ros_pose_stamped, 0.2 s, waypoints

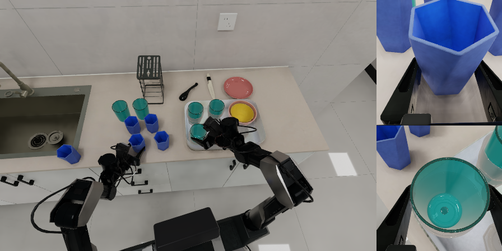R 386 -182 116, 70 55 -45, 62 -78 1, 73. L 432 95 38, 72 -65 -25, -67 -74 0, 59. Camera -3 -3 869, 49 -16 -85, -28 -96 2
right_pose: {position: {x: 0.3864, y: -0.1821, z: 0.1161}, orientation: {x: -0.803, y: -0.284, z: -0.496, w: 0.167}}
right_gripper: {position: 0.0727}
left_pose: {position: {x: 0.4323, y: 0.0949, z: 0.0383}, orientation: {x: 0.738, y: -0.284, z: 0.573, w: 0.218}}
left_gripper: {position: 0.0590}

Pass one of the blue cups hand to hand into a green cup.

right_pose: {position: {x: 0.3863, y: -0.1832, z: 0.1079}, orientation: {x: -0.807, y: -0.280, z: -0.492, w: 0.165}}
right_gripper: {position: 0.0876}
left_pose: {position: {x: 0.4320, y: 0.0922, z: 0.0668}, orientation: {x: 0.738, y: -0.286, z: 0.571, w: 0.218}}
left_gripper: {position: 0.0184}
